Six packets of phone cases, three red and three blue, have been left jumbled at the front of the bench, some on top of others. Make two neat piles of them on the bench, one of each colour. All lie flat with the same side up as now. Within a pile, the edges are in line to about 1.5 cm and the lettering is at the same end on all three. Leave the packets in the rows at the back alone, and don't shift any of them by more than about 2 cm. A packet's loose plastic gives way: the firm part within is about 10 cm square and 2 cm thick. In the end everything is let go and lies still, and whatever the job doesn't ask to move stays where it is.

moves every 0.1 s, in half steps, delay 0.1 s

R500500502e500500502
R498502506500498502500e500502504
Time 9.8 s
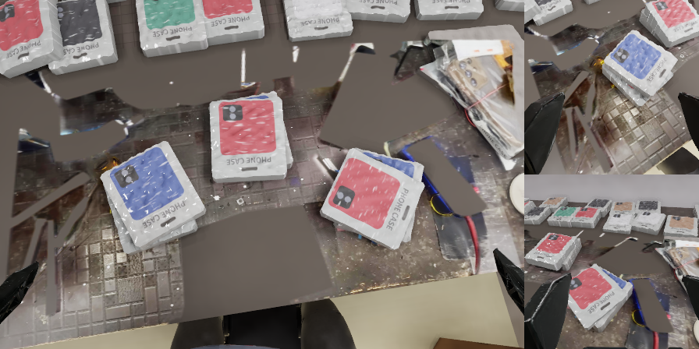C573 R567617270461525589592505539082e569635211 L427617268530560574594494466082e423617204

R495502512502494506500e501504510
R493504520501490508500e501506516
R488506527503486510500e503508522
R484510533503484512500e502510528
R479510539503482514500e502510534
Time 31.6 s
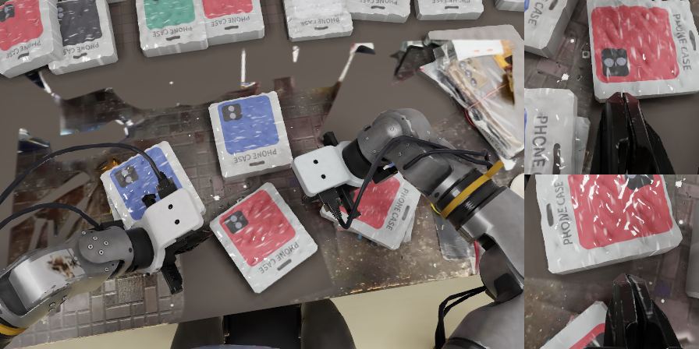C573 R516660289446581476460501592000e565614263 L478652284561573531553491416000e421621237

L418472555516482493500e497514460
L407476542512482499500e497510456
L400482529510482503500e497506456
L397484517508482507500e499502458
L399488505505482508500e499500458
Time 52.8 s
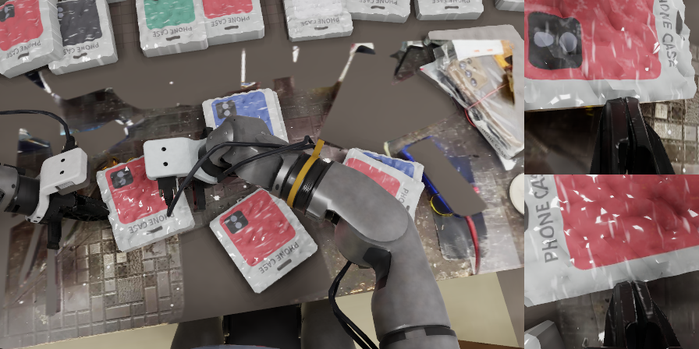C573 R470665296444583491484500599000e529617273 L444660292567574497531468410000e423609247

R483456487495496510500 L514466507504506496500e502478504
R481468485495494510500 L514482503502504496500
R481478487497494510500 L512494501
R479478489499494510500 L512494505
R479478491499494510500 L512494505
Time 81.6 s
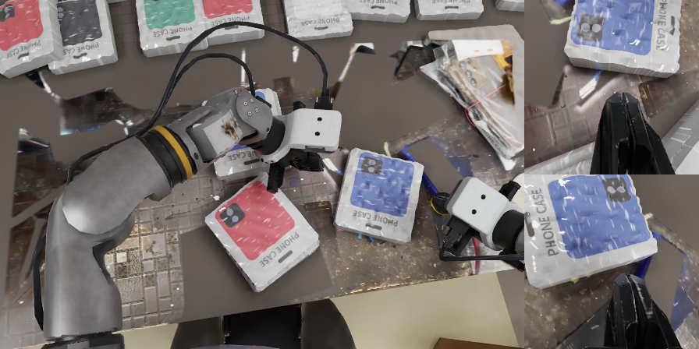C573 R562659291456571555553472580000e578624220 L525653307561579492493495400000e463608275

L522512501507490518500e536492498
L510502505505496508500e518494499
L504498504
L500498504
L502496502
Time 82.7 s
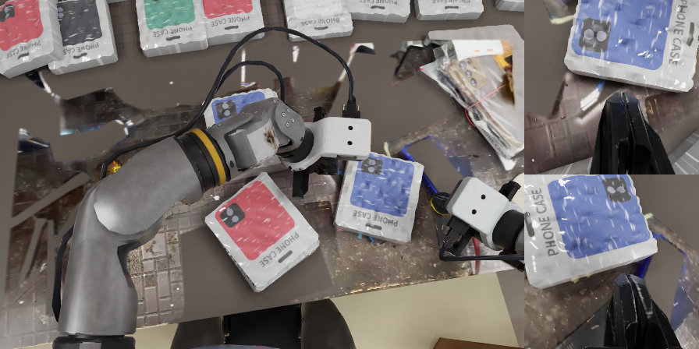C573 R562659291456571555553472580000e578625220 L528654307555583496497498400000e469607275

R500512500 L500512500
R500522502500498500500 L502524500
R498534502 L502534498500498500500
R496536498 L502530500
R496536498 L502530500
R494538498 L502532498
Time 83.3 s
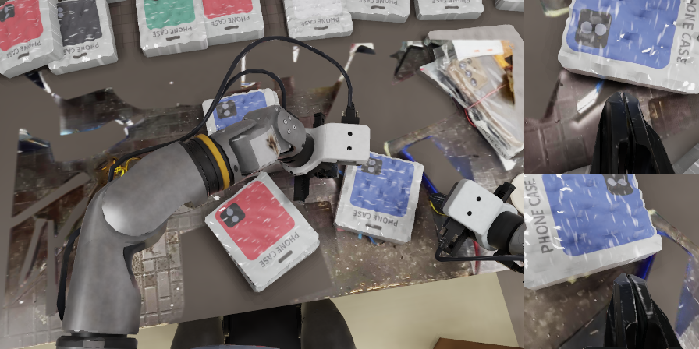C573 R562663291455570556554471579000e577627221 L529659307555583497498498400000e470609275

R494540498 L500536498
R494540498 L500534498
R492536497 L504532498
R488534499 L506528498
R480526499 L512520497
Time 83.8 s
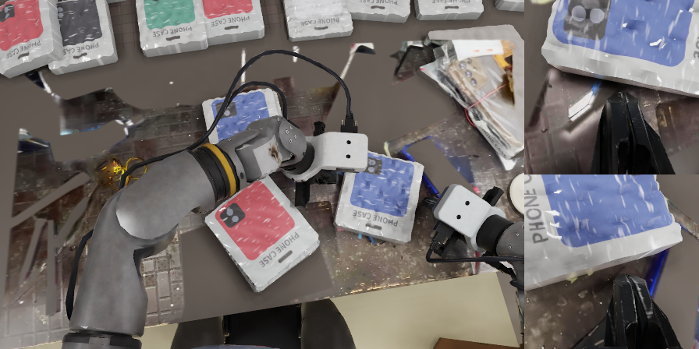C573 R561670292455570556554471579000e576629222 L530666306555583497498498400000e472614274

R476518500 L516514495
R472510502496494500500 L519508491
R468504504498494502500 L519506489498500498500
R476506500 L513504491
R478504497 L513500491
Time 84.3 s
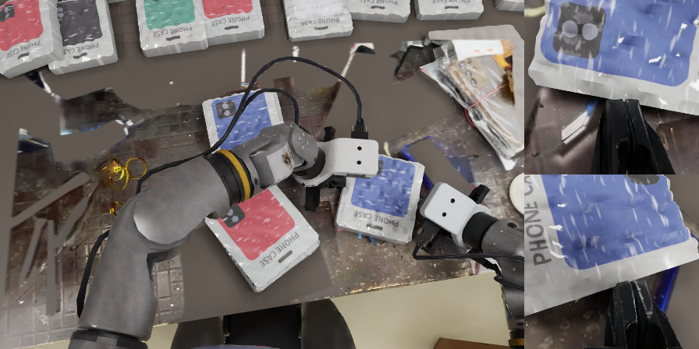C573 R558671293455570556553471579000e575631223 L533667305555584498498499400000e476615274

R476500496498492502500 L517496485496504496500
R476490496500492504500 L515488487496504496500
R478482497500492504500 L515478487496504496500
R480472497500492504500 L515468487498504496500
R482464497500494504500 L517460487498504494500
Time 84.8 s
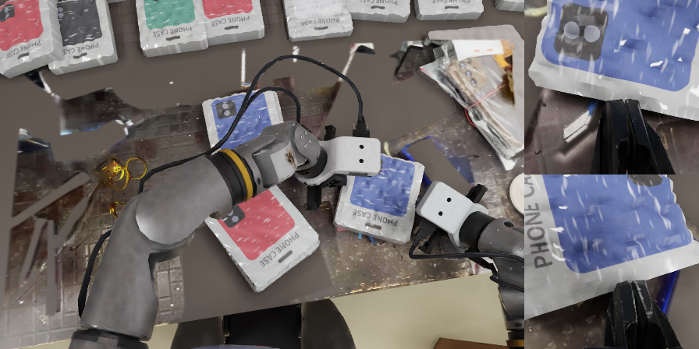C573 R557670293456571555553471580000e575630222 L533666306554584498499498400000e476614274

R484460497500494504500 L517458485497506492500
R484460497500494504500 L517458485497506492500
R484470497500494504500 L515468485496506494500
R484482497500494504500 L515480485496504494500
R484490497500494504500 L515488485496504494500
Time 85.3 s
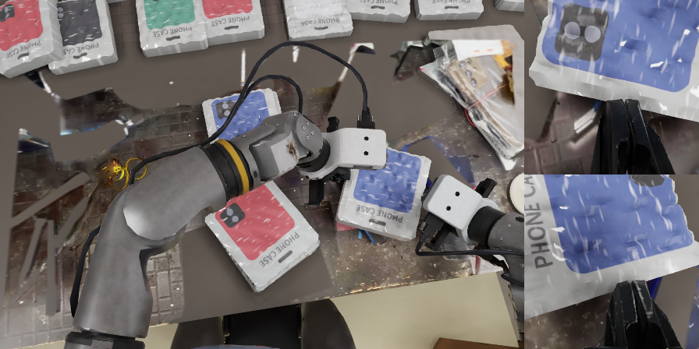C573 R557664293456571555553471580000e577628222 L533659306554584498499499400000e475610274

R486492499502494504500 L517490487496504494500
R486492499502494504500 L517490487498506494500
R486492499502494504500 L515490489498504494500
R486494499502494504500 L515492487498506494500
R488494499502494504500 L515492489498504494500
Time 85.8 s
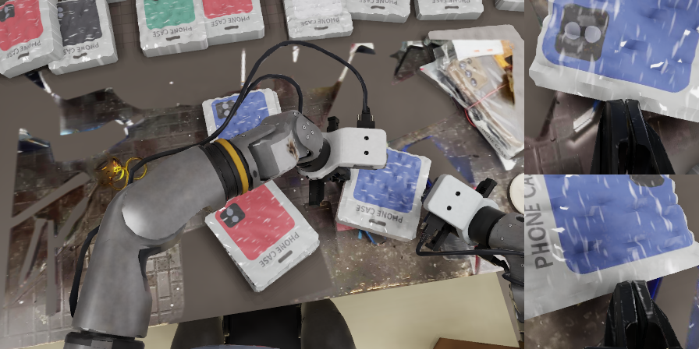C573 R557663293455571555553471580000e577628222 L533659305554584498499498400000e475610274

R488496499 L515494489498504494500
R490496499 L513494491498504494500
R490496499 L513494491498504494500
R490498499 L513494491498504494500
R490498499 L513496489498504496500
R490498499 L513496489498504496500
R490498499 L513496489498506496500
R490498499 L513496489498506496500
R490498499 L513496491498504496500
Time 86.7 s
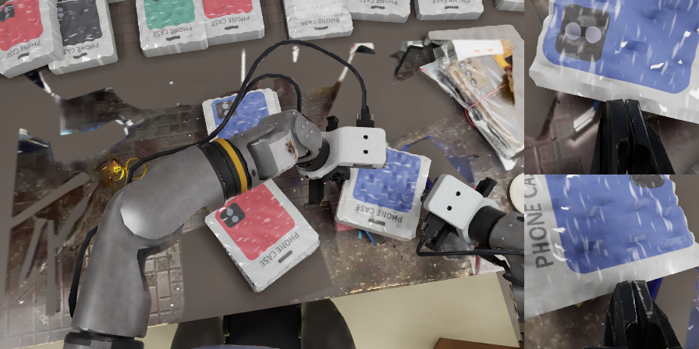C573 R557663293455570555552471580000e577627222 L533659306554584498500498400000e474609274

R492498499 L515496491500504496500
R492498499 L515496491500504494500
R492498499 L515496489500506494500
R484490505500494502500 L507488492498504496500
R475484508500492502500 L496480496498500496500
R467480512500490502500 L490476497498498496500
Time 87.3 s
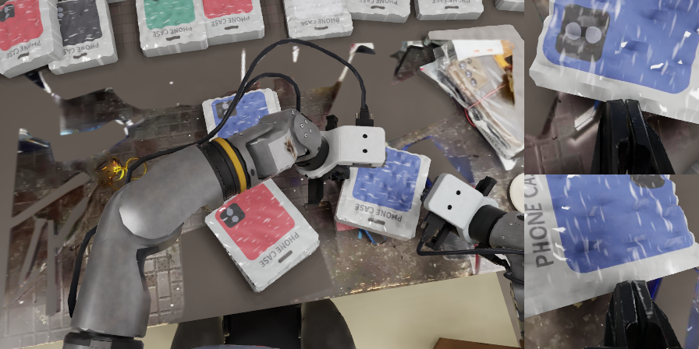C573 R556662294454570555552471580000e577627223 L532658306555584499500498400000e473609275

R463482510498490502500 L486478495498498496500
R465484508498490502500 L486478495498498498500
R470488506498492502500 L492482493
R470488506498492502500 L492482493498500498500
R467486508498490502500 L490480495498498496500
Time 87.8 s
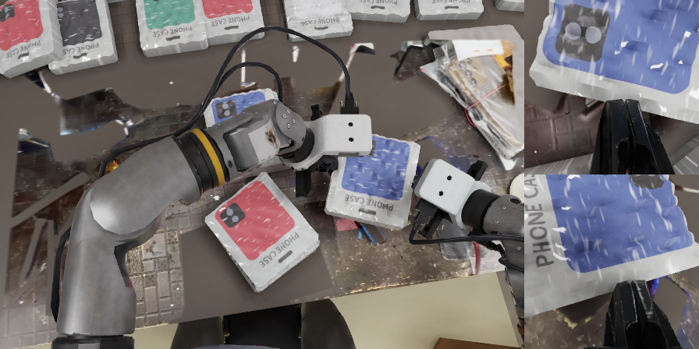C573 R551657297452570553548471583000e577626228 L527653308555584501505498400000e468606275

R465484510498490502500 L488478497
R465486510498490502500 L488478497498498498500
R465486508498490502500 L488476497
R465486508498488502500 L488476497498498498500
R465484508498488502500 L488476497498498496500
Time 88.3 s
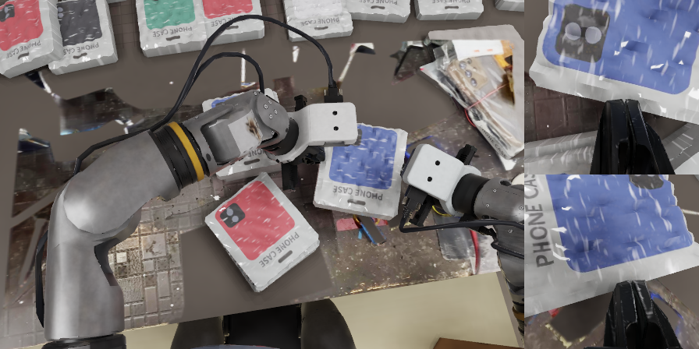C573 R546652300449570550544471585000e577625233 L521649310555584504510499401000e463603275

R472490506498490502500 L492480495
R470492506498492502500 L492482497498500496500
R467494508498490502500 L490484499500498498500
R463492512498490502500 L486482501500496498500
R463494512498490502500 L486482501500496496500
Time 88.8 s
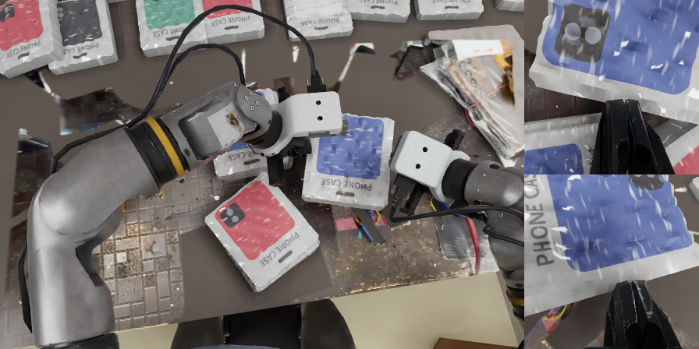C573 R542649302447570548539470587000e577624238 L516646311555584506514498401000e459601274

R463494512496490504500 L486482501500498496500
R463494512496488504500 L486482501500498496500
R463496512496488502500 L486482503500498496500
R467498508498490502500 L490484501498498496500
R467502510498490500500 L490488501498498498500
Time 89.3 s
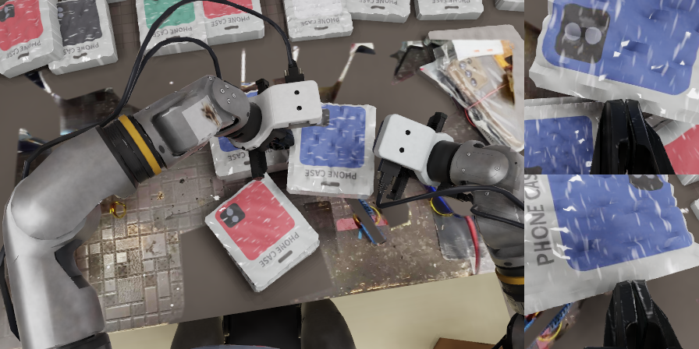C573 R536646305444570544534471589000e575623244 L510643313554583510520498402000e455599273

R463504512498490502500 L488492503500498496500
R461506513498490502500 L484492505500496496500
R461510513498490502500 L486494505500496496500
R461510513498488500500 L486496505500496496500
R461510513498488500500 L486498505
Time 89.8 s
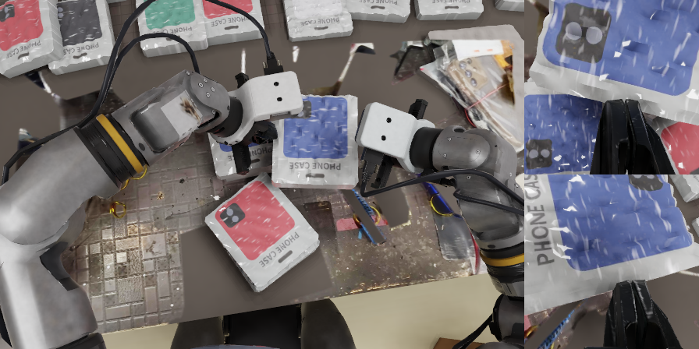C573 R529646309441569541529471591000e572623250 L503642315553584513526498404000e451598272

R459510513496488500500 L486498503500498496500
R461510511496488498500 L488498503500498496500
R463510512498488498500 L488498505502498496500
R463514512498488498500 L488500505502498496500
R459512513498488500500 L485500507502498496500
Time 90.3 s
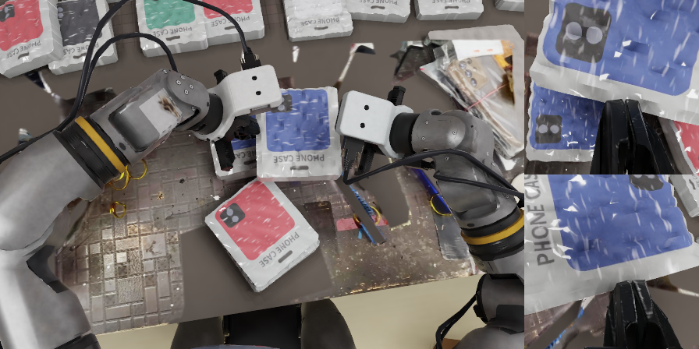C573 R523646312439570537523471593000e568623256 L497643317552584516532498405000e448599271

R459512513498490500500 L485500507502498496500
R459512513498490500500 L485500507502498496500
R459512513500488498500 L484500507502498496500
R459512513500488498500 L485500509502498496500
R461512511500488498500 L487500507
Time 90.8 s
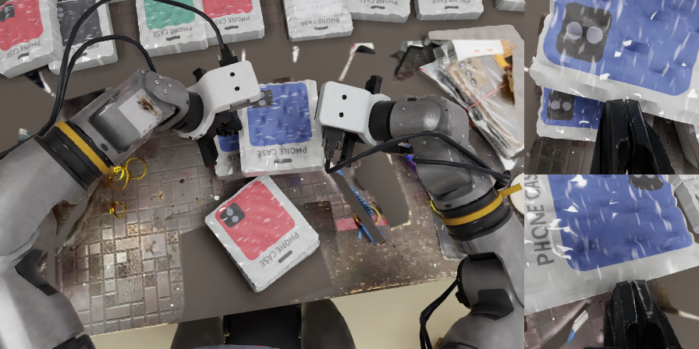C573 R518647315437570534519471594000e564623260 L491644319551584519537498407000e445599269

R461514511498490498500 L489504507502500496500
R461518511498488498500 L487506507502498496500
R459520511500488498500 L487510507502498496500
R459520513500488498500 L487510509502498496500
R459518513500490498500 L487510509502498496500
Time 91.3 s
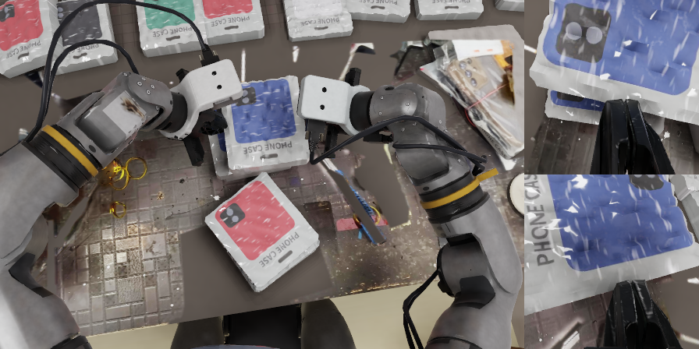C573 R512650319435570529513472595000e558624264 L485647320550584521542498409000e442601268

R459518511500490498500 L485508509502498496500
R459518511502490498500 L485510509502498496500
R461518511502490498500 L487508509
R465524508502490498500 L493514508502500496500
R472530504502492498500 L500522506
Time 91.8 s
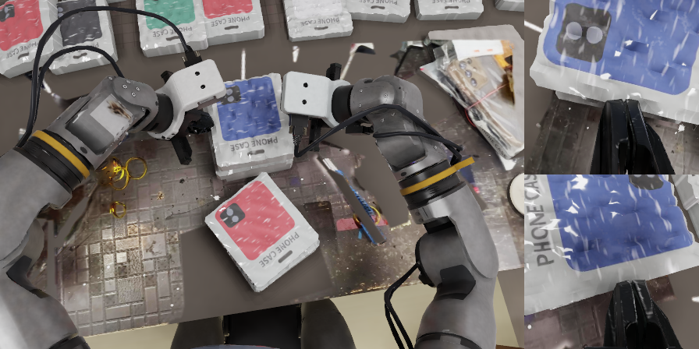C573 R507654322433569527509472596000e553624267 L480650322550584523546498411000e441603268

R474534502502492496500 L502526504
R478526503502494496500 L504518504504502498500
R480526499500494496500 L506518502
R482526499500496496500 L510520501
R488526499 L504518500
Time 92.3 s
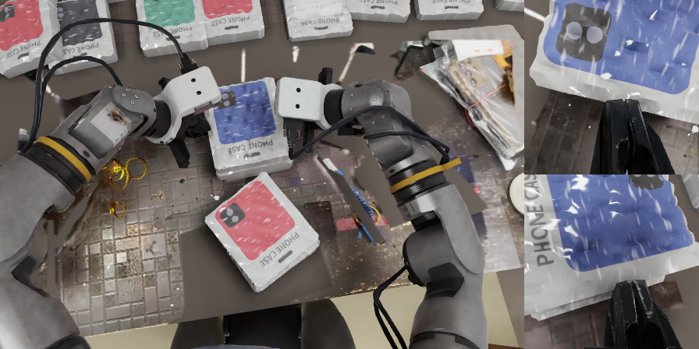C573 R506659323433569526508472596000e551625267 L479655323550583524547498412000e441606268

R494520500500498496500 L496514500500502500500
R506514502500498494500 L486508499500500502500
R516512505501500492500 L474508496
R514510503501500492500 L476508496
R516498505501502492500 L470500496500498506500
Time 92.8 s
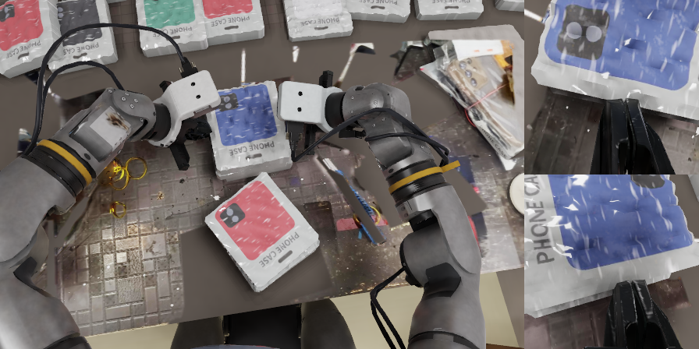C573 R506661323432569525507472596000e550625267 L479656323552582524546497411000e440607267

R521488509500504494500 L466492496497496508500
R523480510500504494500 L462484493497496508500
R519482511500504496500 L466492496497494508500
R513476513 L470492496498494506500
R509470513 L472486498498494506500
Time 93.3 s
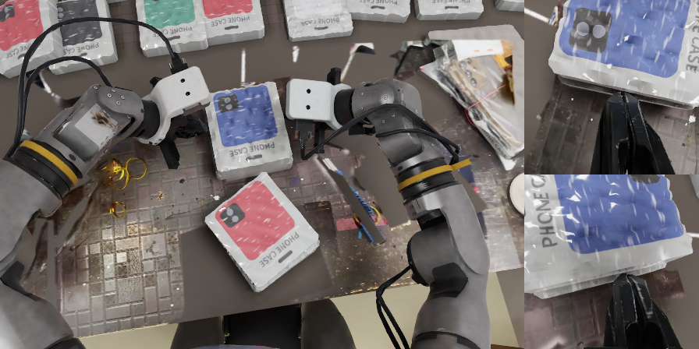C573 R509659322433571524505472596000e552624267 L477652322552582524545498411000e438604266

R513466513500506496500 L472478498498494506500
R513464511500506496500 L472476498498494506500
R511462511502506498500 L474478498498494506500
R509472511502506498500 L476488498498494506500
R507484511 L478498501498494504500
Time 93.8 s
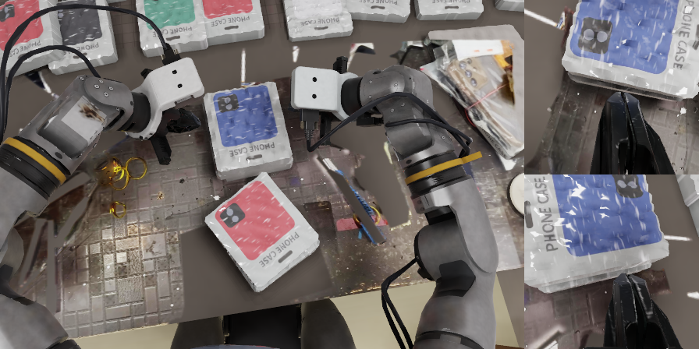C573 R511652323434571524505472596000e553622268 L475646321551582524544499410000e437601265

R505492510 L480504501498494504500
R507494513500506498500 L480504503498494504500
R507494513500506498500 L480506503498494504500
R507494513500506498500 L480506505498494504500
R506498506 L484506503500494504500
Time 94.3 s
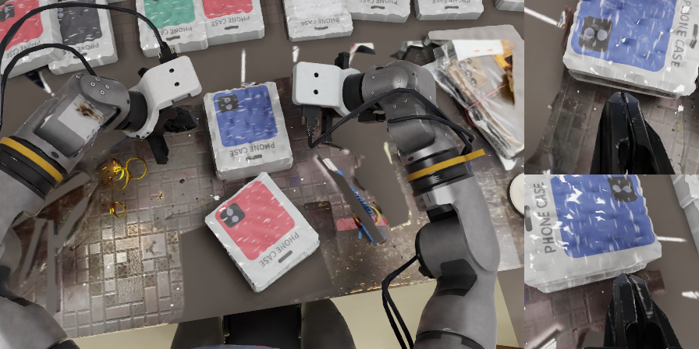C573 R511651324434571524506472596000e553621268 L474645321551582524545498411000e437600264

R504500504 L488506501
R502500504 L494504498
L498504498
hold
hold
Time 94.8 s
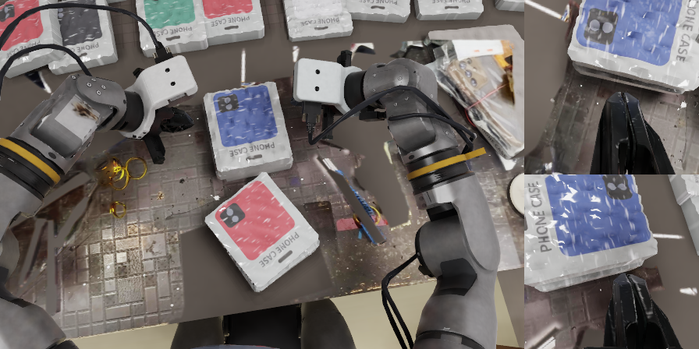C573 R511651324434571525507473596000e553620269 L473646321550583525547498412000e436600264

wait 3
R506490500502500500540 L492490497498500500540
R512480503500500500540 L486480497500500500540
R518472503500500500540 L480472497500500500540
R522472503500500500540 L482470497500502500540
R524474504500502500537 L484470495500502500537
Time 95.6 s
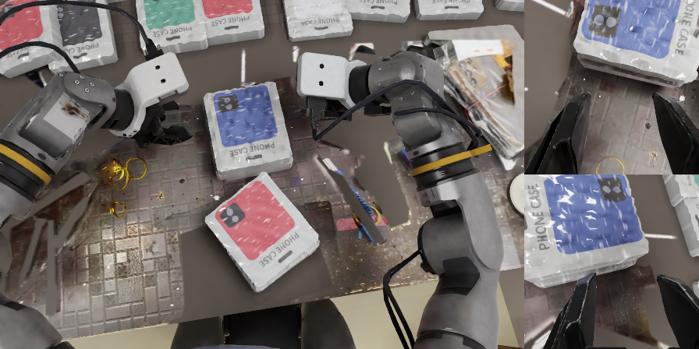C573 R514647325435571526506471596060e553618269 L470642320550583524547497412059e435599263

R522472503498500500522 L482470497500500502522
R522470503498500502507 L480470497500500502507
R516480501 L486480497
R510490499 L492490499
R504496498 L496494502
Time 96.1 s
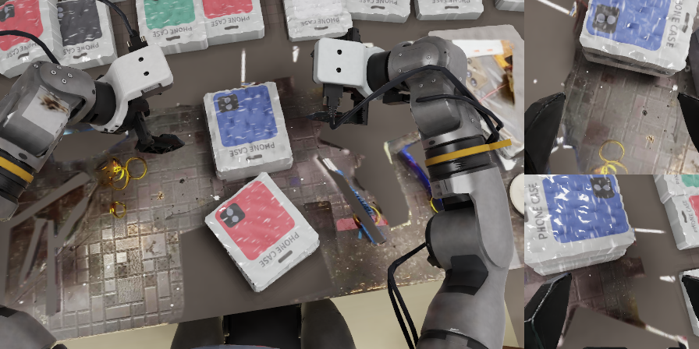C573 R517643326435572526506471596081e554615270 L467638319549584523546497411081e434597261

R504496498 L498494504
R502496498 L498494504
R502496498 L498496504
L500496502
L500496502
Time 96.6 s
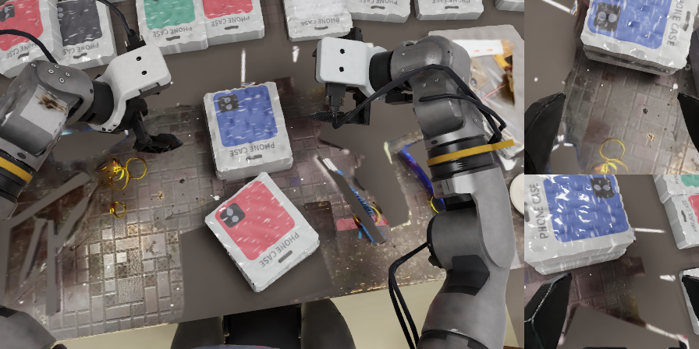C573 R517642326435571526507472596081e554615269 L466638320549584523547497412081e434596261

hold
hold
hold
hold
hold
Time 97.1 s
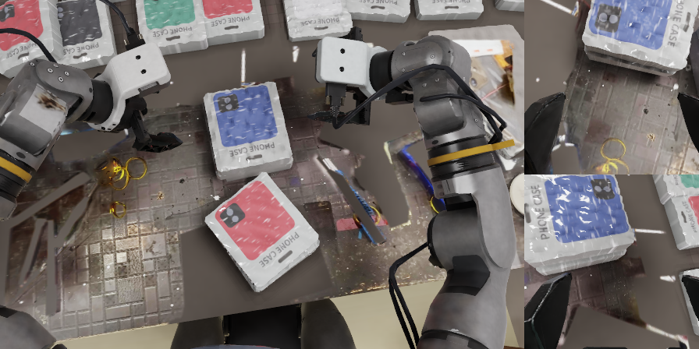C573 R517642326435571526507472596081e554615269 L466637320549584524547498412081e434596261

hold
hold
hold
hold
hold
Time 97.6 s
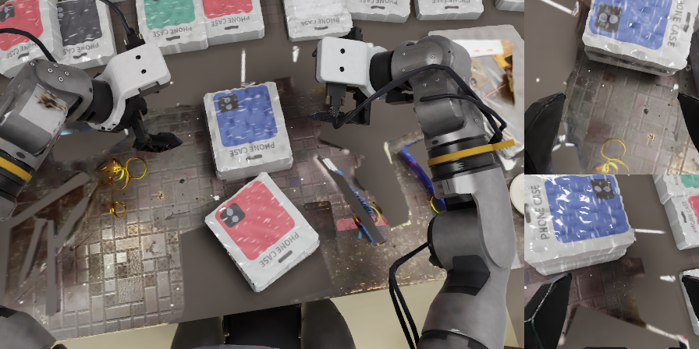C573 R517642326435571526507472596081e554615269 L466637320549584524547498412081e434596261

hold
hold
hold
hold
hold
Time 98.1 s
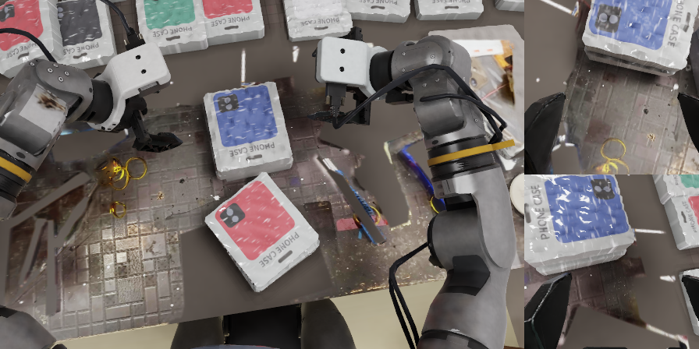C573 R517642326435571526507472596081e554615269 L466637320549584524547498411081e434596261

done
